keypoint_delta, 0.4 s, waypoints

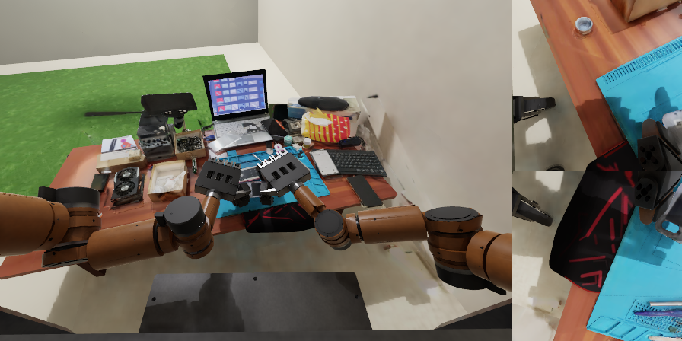R 52 669 525, -2 100 3, -15 2 -99, 71, tips -92 -67 154, -122 -147 152, -92 -159 153, -37 -90 43, -19 -109 35. L -93 668 509, 0 100 3, -48 -3 88, 65, tips -92 69 153, -122 146 149, -87 154 152, -37 90 42, -18 109 35. Base. Camera 711, 0 73 68, 100 0 0

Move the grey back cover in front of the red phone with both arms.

R502504497499500496500500505t499500500i500499501m501501500r500500499l500500500 L502504497502500495498500503t500500500i500500500r500500500l500500500 B500500500
